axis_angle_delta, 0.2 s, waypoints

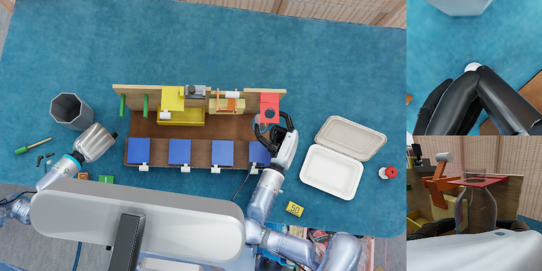R 456 -175 179, 74 67 1, 67 -74 -1, 55, tips -19 88 125, -34 129 146, -35 76 91, -47 74 74, -60 69 60. L 344 297 43, 6 4 -100, 75 -66 2, 49, tips 11 90 127, 30 125 149, 31 83 91, 43 85 73, 56 79 58. Camera 228 -37 1107, 17 3 -98, 16 -99 0

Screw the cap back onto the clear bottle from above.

right position: 0.0 0.0 0.0; gripper: 3.9; thumb: 0.0 -0.1 0.1; index: 0.0 0.0 0.0
left position: 0.1 -0.1 0.3; rotation: -0.38 0.56 0.74 5.1; gripper: 5.5; index: 0.0 0.0 0.0
